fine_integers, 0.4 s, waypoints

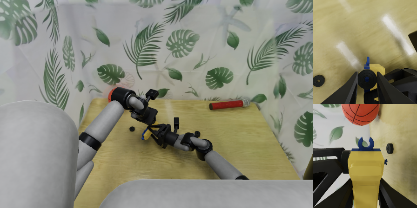R 470 81 80, 51 85 -13, -7 -11 -99, 31. L 503 75 114, 34 -35 -87, -51 -85 14, 26. Base. Camera 63 59 666, 70 -1 -72, 0 -100 1
47036,8095,8014,-16576,4603,-3961,3050,50288,7495,11435,27163,-7082,6222,2568,0,0,0

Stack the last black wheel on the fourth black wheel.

47016,8161,8137,-16536,4588,-3967,923,50154,8050,12919,27220,-7103,6076,956,-1,0,-5
